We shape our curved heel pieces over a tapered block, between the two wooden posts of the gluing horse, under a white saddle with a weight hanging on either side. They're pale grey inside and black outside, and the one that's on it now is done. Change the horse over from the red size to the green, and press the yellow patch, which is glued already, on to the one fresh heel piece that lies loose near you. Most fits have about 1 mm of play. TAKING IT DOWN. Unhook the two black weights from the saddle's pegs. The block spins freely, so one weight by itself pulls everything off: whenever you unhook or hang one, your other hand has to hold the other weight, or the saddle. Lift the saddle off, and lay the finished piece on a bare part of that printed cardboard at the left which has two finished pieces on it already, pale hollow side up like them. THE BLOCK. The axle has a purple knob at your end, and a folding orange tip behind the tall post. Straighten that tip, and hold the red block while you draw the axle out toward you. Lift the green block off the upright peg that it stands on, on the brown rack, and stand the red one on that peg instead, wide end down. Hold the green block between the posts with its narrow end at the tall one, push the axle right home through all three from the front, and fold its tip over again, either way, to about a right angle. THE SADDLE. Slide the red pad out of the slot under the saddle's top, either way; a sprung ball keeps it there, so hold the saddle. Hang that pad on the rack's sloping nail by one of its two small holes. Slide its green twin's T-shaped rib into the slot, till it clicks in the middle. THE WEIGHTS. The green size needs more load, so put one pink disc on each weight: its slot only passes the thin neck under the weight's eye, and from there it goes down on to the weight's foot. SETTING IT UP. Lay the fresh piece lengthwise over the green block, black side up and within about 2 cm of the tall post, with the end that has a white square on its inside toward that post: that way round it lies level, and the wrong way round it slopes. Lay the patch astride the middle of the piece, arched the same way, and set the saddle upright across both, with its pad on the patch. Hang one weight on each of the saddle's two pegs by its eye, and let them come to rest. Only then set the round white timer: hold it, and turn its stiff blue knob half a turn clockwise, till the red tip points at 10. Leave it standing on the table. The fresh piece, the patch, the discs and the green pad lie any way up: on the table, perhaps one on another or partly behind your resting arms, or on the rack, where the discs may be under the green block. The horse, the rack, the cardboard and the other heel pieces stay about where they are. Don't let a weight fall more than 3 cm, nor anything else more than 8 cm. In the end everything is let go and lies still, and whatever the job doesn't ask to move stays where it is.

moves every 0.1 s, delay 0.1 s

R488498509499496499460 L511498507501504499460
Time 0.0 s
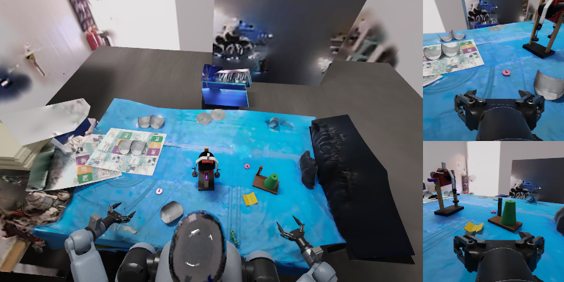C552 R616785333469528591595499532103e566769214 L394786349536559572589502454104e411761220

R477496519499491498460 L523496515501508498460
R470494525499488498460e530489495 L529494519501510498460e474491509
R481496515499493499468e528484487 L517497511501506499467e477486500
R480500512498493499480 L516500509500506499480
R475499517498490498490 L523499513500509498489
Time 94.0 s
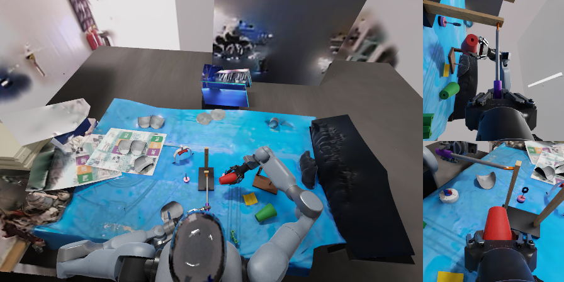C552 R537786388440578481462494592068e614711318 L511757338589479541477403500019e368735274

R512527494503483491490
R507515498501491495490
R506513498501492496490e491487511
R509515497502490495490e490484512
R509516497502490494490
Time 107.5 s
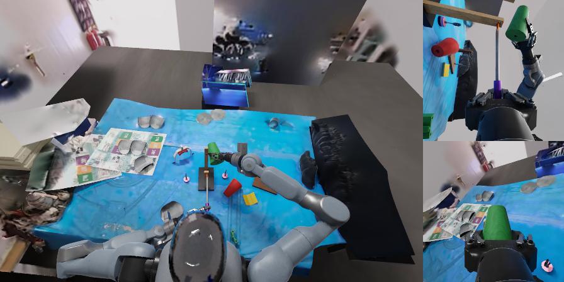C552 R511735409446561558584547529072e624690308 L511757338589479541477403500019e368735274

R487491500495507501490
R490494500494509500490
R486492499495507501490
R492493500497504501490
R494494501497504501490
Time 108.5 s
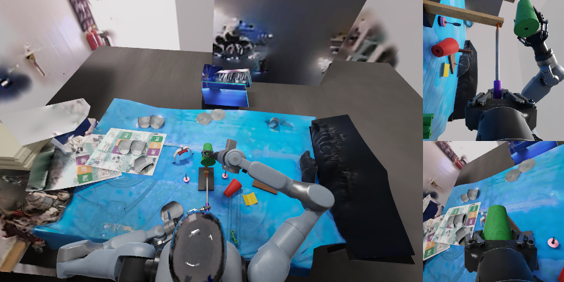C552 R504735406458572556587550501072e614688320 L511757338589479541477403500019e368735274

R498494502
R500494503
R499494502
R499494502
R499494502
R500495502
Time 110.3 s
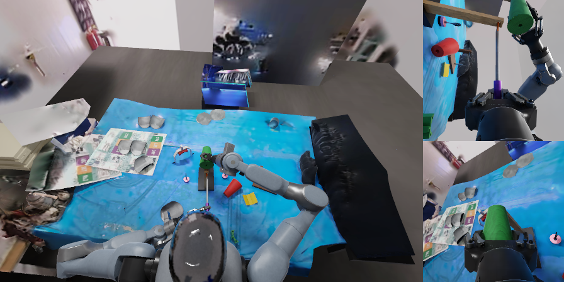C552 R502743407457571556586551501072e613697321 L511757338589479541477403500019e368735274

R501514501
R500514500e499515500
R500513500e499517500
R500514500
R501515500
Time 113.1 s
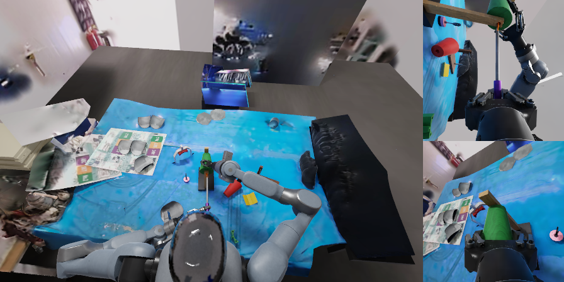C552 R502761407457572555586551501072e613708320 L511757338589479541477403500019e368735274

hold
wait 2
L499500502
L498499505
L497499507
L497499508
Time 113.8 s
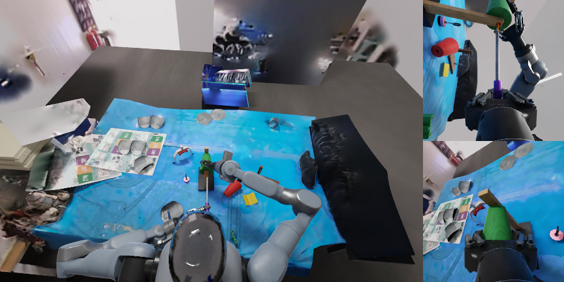C552 R502761407457572555586551501072e613708320 L510756339589479540476403500019e368735275

L498500509
L498501510
L499501511
L500500511
L500500511
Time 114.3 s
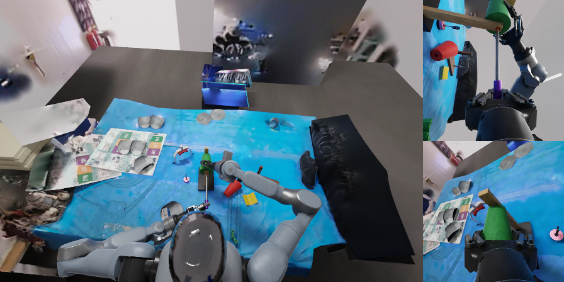C552 R502761407457572555586551501072e613708320 L510756343589479540477403500019e369735276

L499501511
L499501511
L500501510
L500500511
L500500511
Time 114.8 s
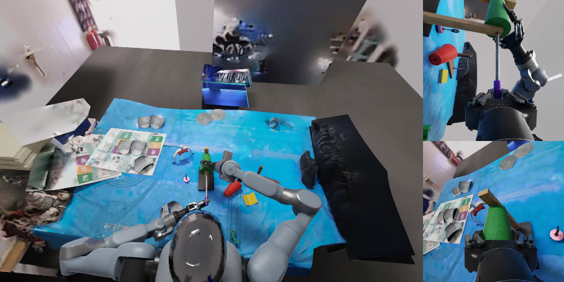C552 R502761407457572555586551501072e613708320 L510756347589479540476403500019e370737277

L499501511
L499501512
L500501513
L500500512
L499501510
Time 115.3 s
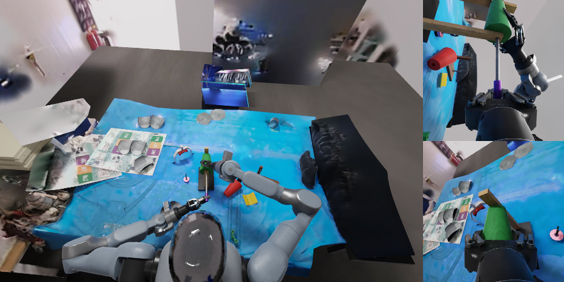C552 R502761407457572555586551501072e613708320 L510756353589479540477403500019e371738278

L499501506e503505498
L500500506e503505497
L500501506
L499501507
L499501507
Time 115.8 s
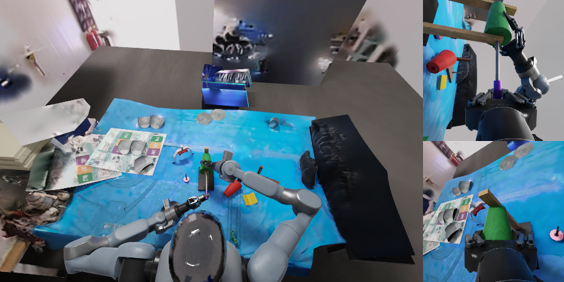C552 R502761407457572555586551501072e613708320 L510756355589479540477403500019e371740278

L500500507
L500500505
L500500503
hold
hold
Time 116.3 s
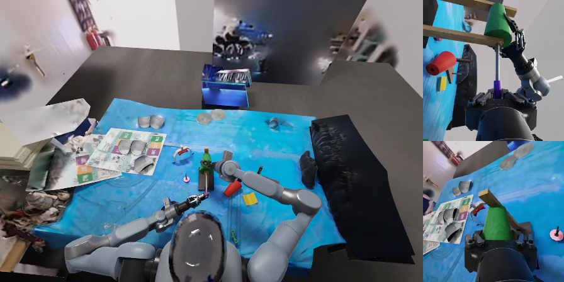C552 R502761407457572555586551501072e613708320 L510756357589479540477403500019e372740279

hold
hold
hold
R500500500500500500514
R500500500500500500506
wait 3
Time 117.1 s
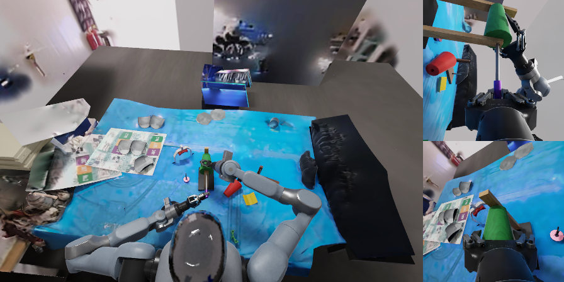C552 R502761407457572555586551501078e613708320 L510756357589479540477403500019e372741280

hold
L499500507
L499500514
L499501519
L498501520
L498501520500498500490
L498501520
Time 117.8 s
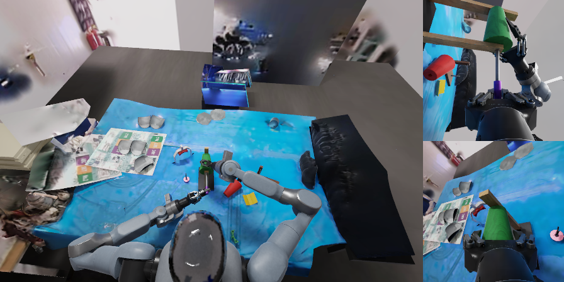C552 R502761407457572555586551501078e613708320 L510756364589478540476403500019e374743282

L498501518
L497501517
L497501515
L498501514
L498501513
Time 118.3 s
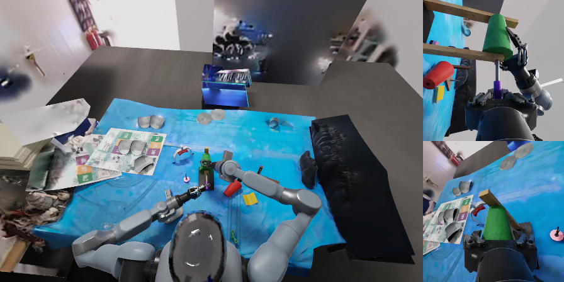C552 R502761407457572555586551501078e613708320 L510756370589478540476403500019e376745285

L498501513
L498501513e505506500
L498501513e505506500
L498501512
L498501513
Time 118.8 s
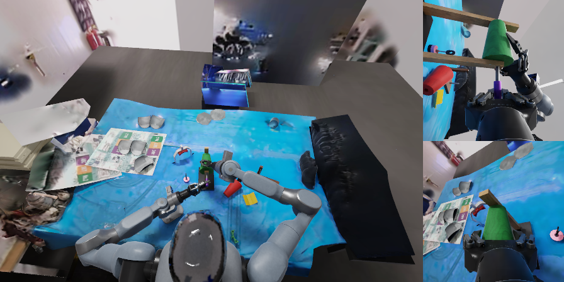C552 R502761407457572555586551501078e613708320 L510756375589478540476403500019e378747286

L497501513
L497501511
L498501509
L498500509
L498500509
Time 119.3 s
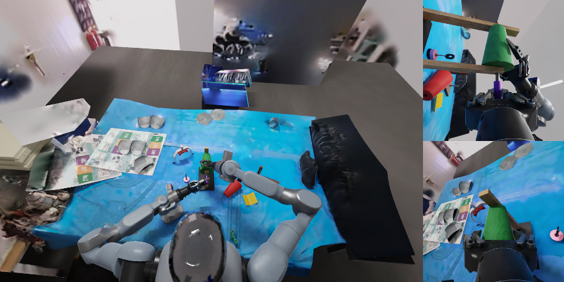C552 R502761407457572555586551501078e613708320 L510756379589478541476403500019e379749288

L498500508
L498500507
L498501507
L497501506
L498501504
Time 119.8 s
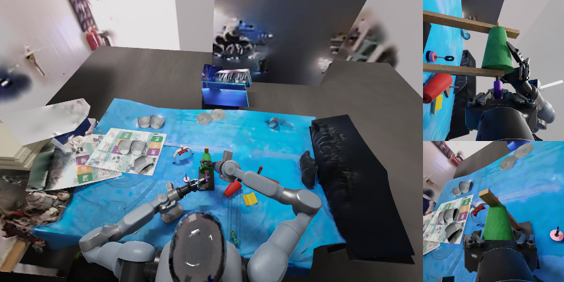C552 R502761407457572555586551501078e613708320 L510756381589478540476403500019e380749289

L498501503
L498501503
L498501502
L498500502
L499500502
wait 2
L499500503
L500500503
L500500505
L500500505
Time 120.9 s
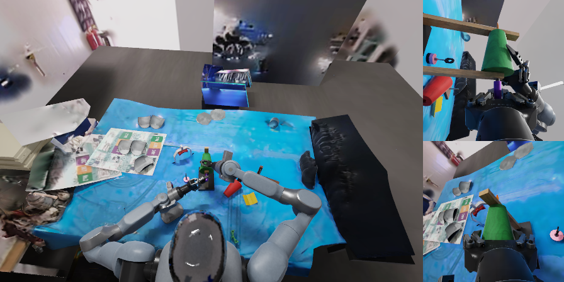C552 R502761407457572555586551501078e613708320 L509756383588478541476403500019e380749289

L500500505
L500500504
L500500502
hold
hold
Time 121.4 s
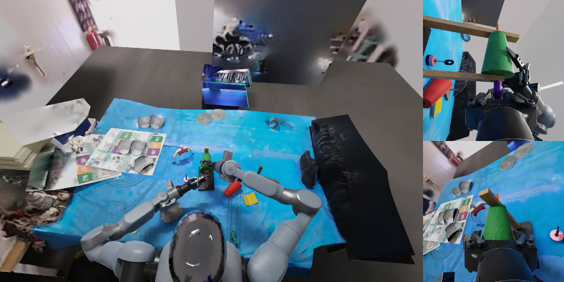C552 R502761407457572555586551501078e613708320 L509756384589478541476403500019e381750290

hold
R500500500500500500514
R500500500500500500514
R500500500500500500511
hold
hold
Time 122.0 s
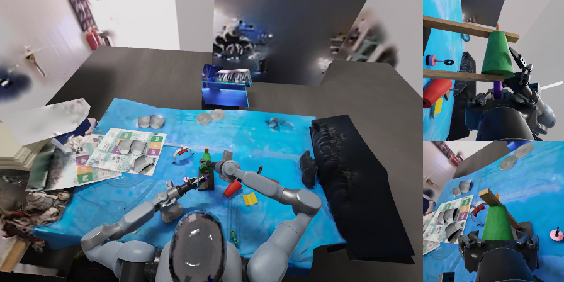C552 R502761407457572555586551501091e613708320 L509756384589478541476403500019e381750290

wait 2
R506490493
R512481486
R515471483502499500500
R514469483503497501500
R514477502507492502460
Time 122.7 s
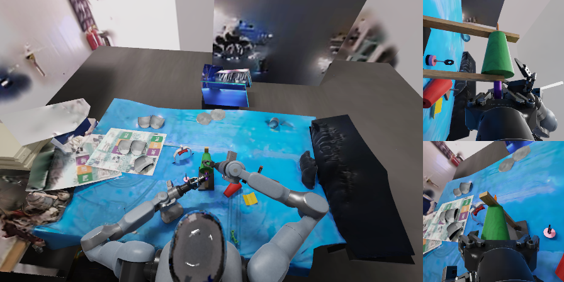C552 R508753401456571555586551502091e618706315 L509756384589478541476403500019e381750290

R512484520511488504460
R515495531511488505460e510513484
R515498534511488505460e505514489
R514500536511488504460
R514499537511488504460
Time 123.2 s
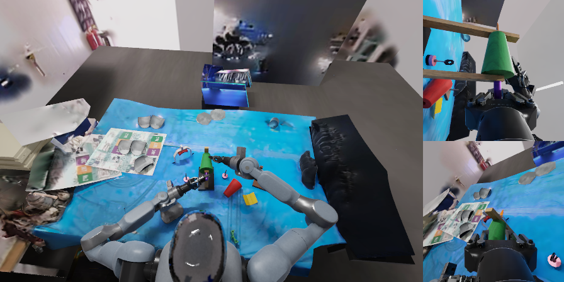C552 R513747414437555555577553535026e623708308 L509756384589478541476403500019e381750290

R512500534511487503475
R510502532511487502491
R506503529510487500500e488493518
R503504526509486499500e484490522
R500500524510486497500
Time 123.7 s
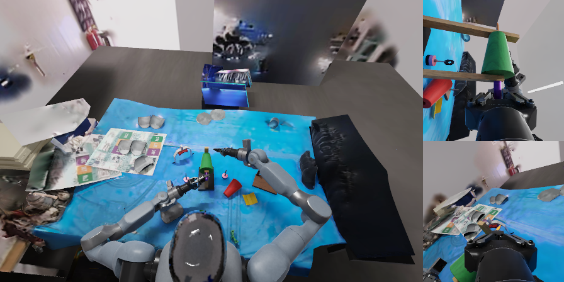C552 R514747427422543545562546564000e618708314 L509756384589478541476403500019e381750290

R499501522510487496500
R493503516510486494500
R490503513509487493500
R487502510509487492500
R485502507509486491500
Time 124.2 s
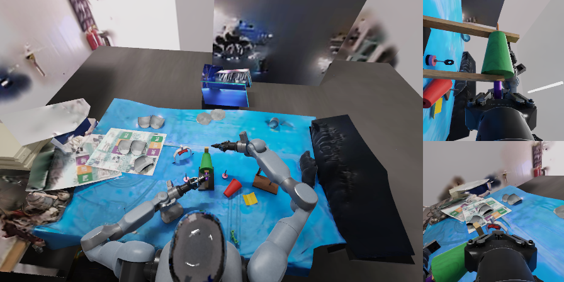C552 R509749433417545531546527584000e607704326 L509756384589478541476403500019e381750290

R486502506508488491500
R488501505507490493500
R491501504505492494500
R495501503503496497500
R496500503503496498500
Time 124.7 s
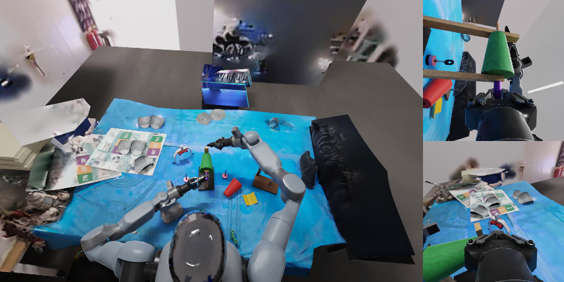C552 R503750434418552522533513593000e597700334 L509756384589478541476403500019e381750290

R495502501503495497500
R493501502503495496500
R493499502503495496500
R494500502504495496500
R495500501503496497500
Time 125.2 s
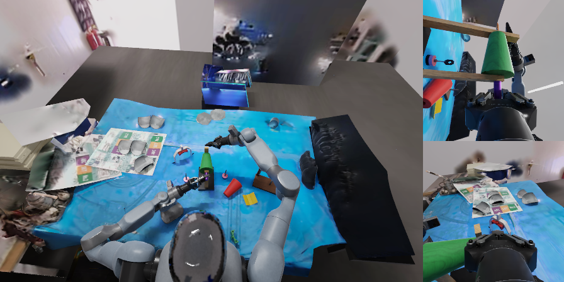C552 R500751435419556517525507596000e593698336 L509756384589478541476403500019e381750290

R498500501
hold
hold
hold
hold
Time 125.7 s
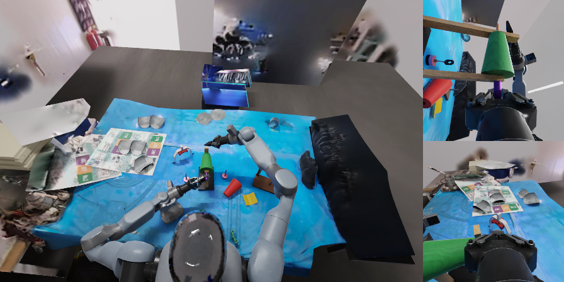C552 R499751435420557517524505597000e591698337 L509756384589478541476403500019e381750290

R499505499500500501500
R499510498500500502500
R499514498500500503500
R499514498500500503500
R500512498499501503500
R502512499
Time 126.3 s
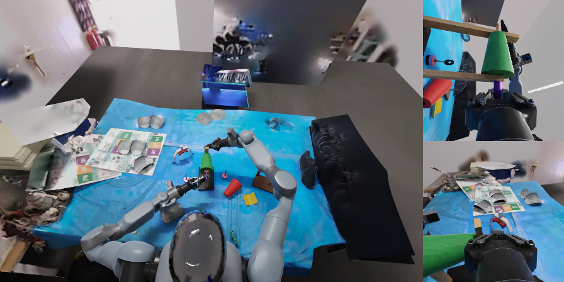C552 R499757434418554516523506597000e592701337 L509756384589478541476403500019e381750290

R507508499
R510505498
R509503499
R507504497
R506504496
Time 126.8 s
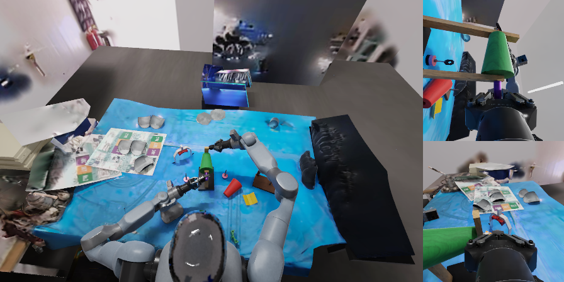C552 R502758434417553517524506597000e594703336 L509756384589478541476403500019e381750290

R508505496
R504504496e504507497
R503504495e505507496
R502502493
R504502493
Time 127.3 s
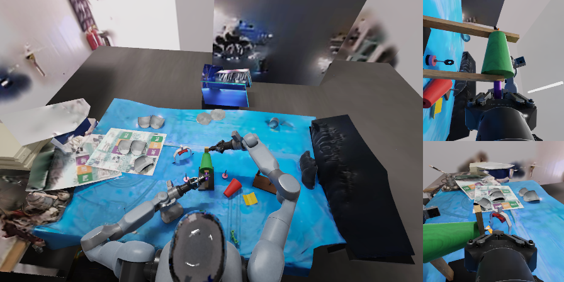C552 R505759432417554517524506597000e596705334 L509756384589478541476403500019e381750290

R503501494
R501501497
hold
hold
hold
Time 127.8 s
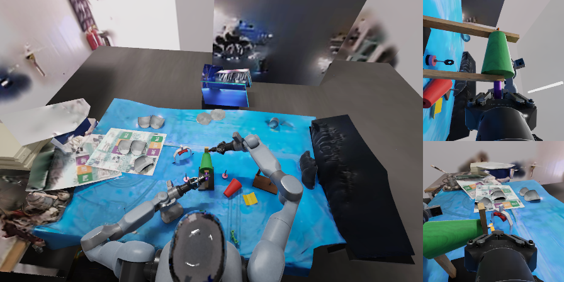C552 R506760431417554517524507597000e598705333 L509756384589478541476403500019e381750290

L500500501500500500517
L500500501500500500517
L501500500500500501514
L504501496500501500505
L503500495
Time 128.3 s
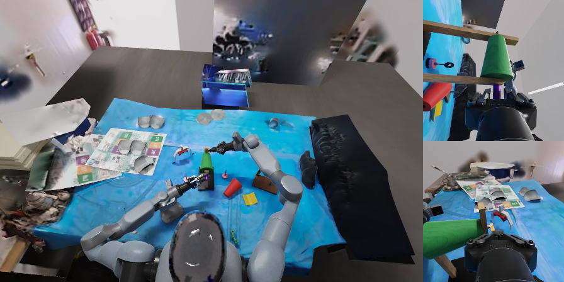C552 R506760431417554517524507597000e598705333 L509756386588479542477403499034e381750290

L502501496
L501502498
L501502498
hold
hold
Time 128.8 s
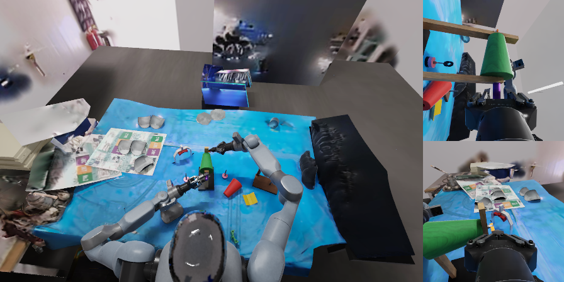C552 R506760431417554517524507597000e598705333 L509756385588478542476403500035e381749290

hold
hold
R508495502 L488503494
R516490505 L475506488
R526488501502498498500 L468512486503500504500
R531489495503497495500 L469511486506500506500
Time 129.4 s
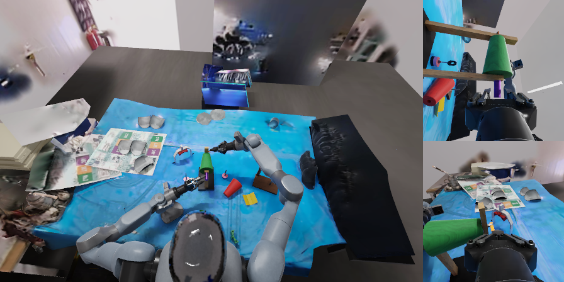C552 R511757430417554516522506597000e599703332 L501759381589479541478402498035e377745287

R522493494502497495500 L479507492504500504500
R512503489503494491540 L481509492506500506477
R509513483505491487540 L477512490510500510477
R511514480505490485540e506490496 L471517491512499512482
R512514480505490485540 L473516491512499511494
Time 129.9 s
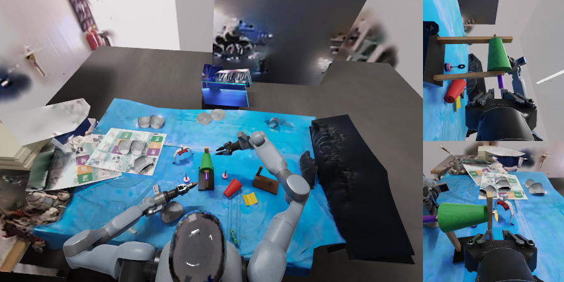C552 R520761424428569511512497599038e602697330 L490765374592486537492402483013e370736282

R509513481505490486540 L473517490512499511500
R510514480505490485540 L472516490512500512500
R510515479505490485526 L472516491512500512500
R510514480505490485513 L472515491512499511500
R511514480505490485500 L472516490511499511500
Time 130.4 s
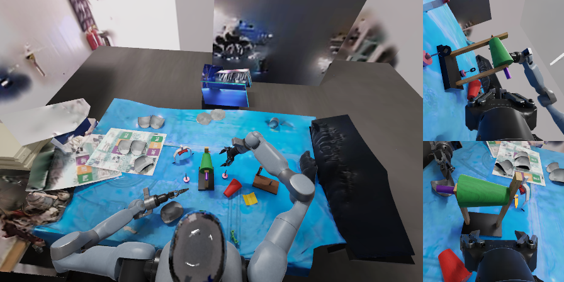C552 R525769414447585507492487599089e604691329 L476773369593497536511408462012e365726278

R511515480505490485500 L473517489511500512500
R511515480504490484500 L473517490512500512500
R511515480504490484500 L473517489512500511500
R510515480505489485500e502495498 L473518489511499511500
R510516479505489485500e502497498 L473518489511499511500
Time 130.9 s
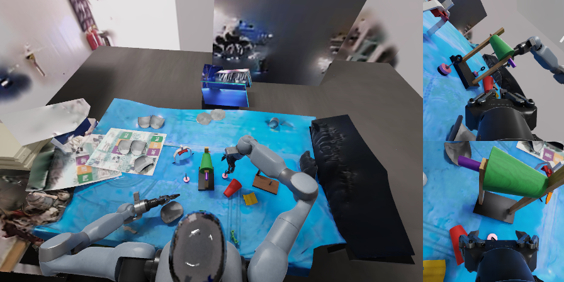C552 R532777406472596508471484594090e605685328 L463782363593508536529423443012e362716275

R509516478504490485500 L473517488512500512500
R510515478504490485500 L473517488512500512500
R510515479504490485500 L472517488511500511500
R511515479505490485500 L473518488511500511500
R510516479505489485500 L472518489512500512500
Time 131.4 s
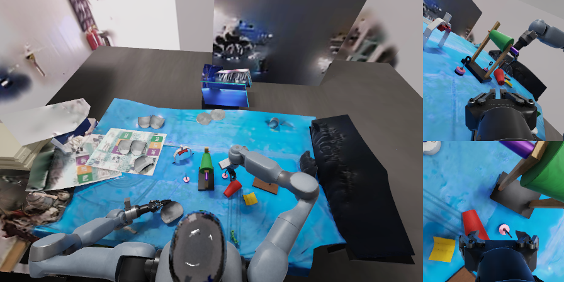C552 R538786396497599514452487586090e604682328 L450790356590518539542445428012e360707274

R510516479504489484500 L472518489512499512500
R505509486502494491500 L483511494506499507500
R505507487502495492500e497501502 L486510494505500506500
R510508490503494490500e496501503 L484509495507500507500
R505512485501493491500 L481511493507499507500
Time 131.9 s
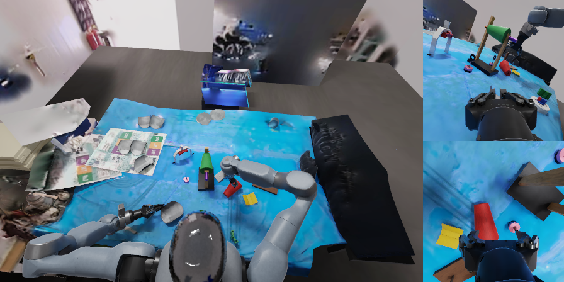C552 R542791389515597521438492578090e601680329 L440796352587525542549463421012e360702273

R504507490500497495500 L489507496504499504500
R505505493501498495500 L491506497503500504500
R506505494502497495500 L490505498504500504500
R504505492501496495500 L490505498503499504500
R504503494501497496500 L492505498503499503500
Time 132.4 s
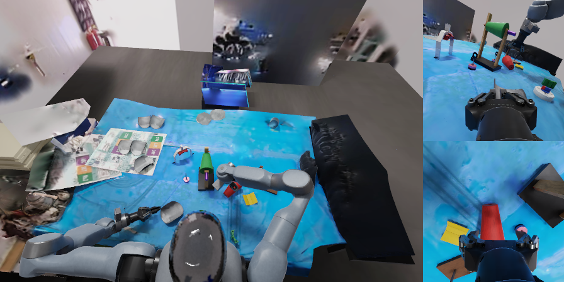C552 R544795385522594524433496574090e599680331 L435799350585528544551472419012e360700273

R503502496501498496500 L494503499503500502500
R504503496501499497500 L494504498502500502500
R503503497500498497500 L494503499502500502500
R504503497500498497500 L494503499502499502500
R503502497501498497500 L494503500502499503500
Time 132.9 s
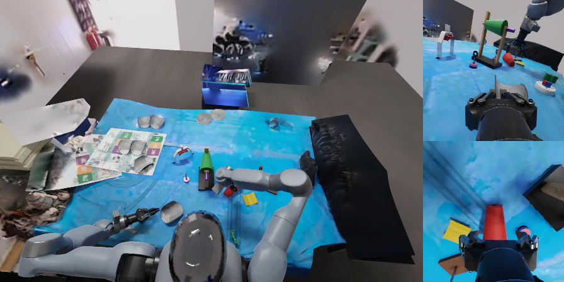C552 R545796383526593526431499572090e597679332 L433800349584529545552478418012e360699273

R503501498 L496502499
hold
R502499501
R502499501
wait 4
R502509501 L507501504
R504519503 L513502508
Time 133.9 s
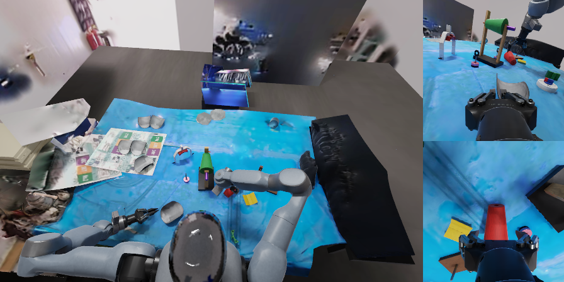C552 R546797383527592528430499571090e596680332 L432802349583531546553479418012e360699273

R505524502 L516501509501500499500
R505521503 L514500510
R502512502 L508500506
R502510502 L507499505
R502510503e502512500 L506501505
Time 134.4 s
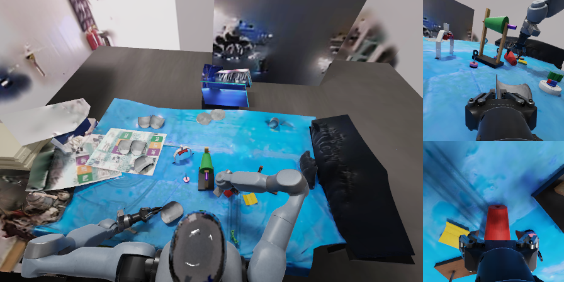C552 R547805385527592528430499571090e596684334 L437803352583530546553479418012e360703273

R503511502e503513500 L507500506
R501507500 L504499505
R500505501 L503499504
R501505502 L503500503
R501506502 L503499503
